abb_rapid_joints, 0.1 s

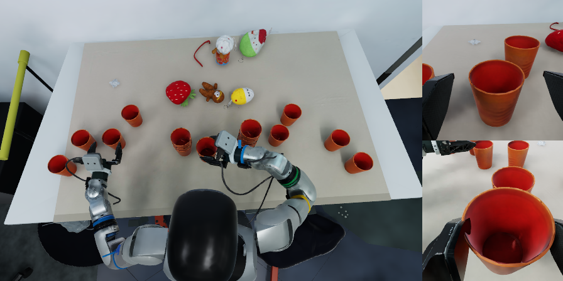R joints -46 -47 18 -35 72 59 10, 263 -8 165, 38 83 -40, 90 -43 -1, 67. L joints 8 44 30 6 -39 2 -23, 329 337 101, 99 -8 -10, -8 -100 0, 81. Camera 2 1 872, 38 -3 -93, -9 -100 0
T_ROB_R: MoveAbsJ [-45.6,-46.6,18.5,-35.4,71.7,58.9,9.6], vmax, fine, tool0;
T_ROB_R: g_MoveTo 66.7;
T_ROB_L: MoveAbsJ [8.3,43.7,30.3,6.3,-38.6,1.9,-23.4], vmax, fine, tool0;
T_ROB_L: g_MoveTo 80.9;

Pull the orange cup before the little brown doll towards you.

T_ROB_R: MoveAbsJ [-35.5,-49.8,24.6,-33.7,53.2,44.1,28.7], vmax, fine, tool0;
T_ROB_R: g_MoveTo 55.3;
T_ROB_L: g_MoveTo 82.0;
